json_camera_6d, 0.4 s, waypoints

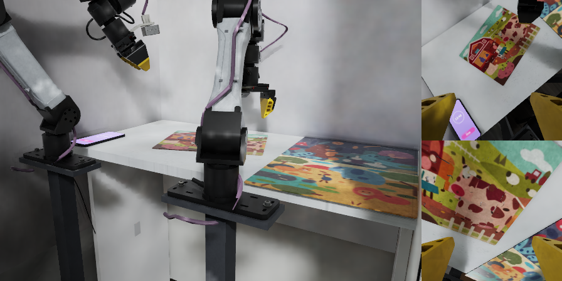R 104 -74 965, -1 98 19, 97 -4 25, 94. L -190 -205 931, 53 74 40, 37 22 -90, 94. Camera 260, 0 -97 -25
{"right": {"position": [0.104, -0.074, 0.965], "rotation": [-0.251, -0.186, 0.950, 0.968, -0.043, 0.248], "gripper": 0.094}, "left": {"position": [-0.190, -0.205, 0.931], "rotation": [0.761, -0.629, 0.159, 0.373, 0.223, -0.900], "gripper": 0.094}}

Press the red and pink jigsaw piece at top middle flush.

{"right": {"position": [0.102, -0.078, 0.963], "rotation": [-0.256, -0.192, 0.947, 0.967, -0.049, 0.251], "gripper": 0.094}, "left": {"position": [-0.190, -0.205, 0.931], "rotation": [0.761, -0.629, 0.160, 0.374, 0.223, -0.900], "gripper": 0.094}}
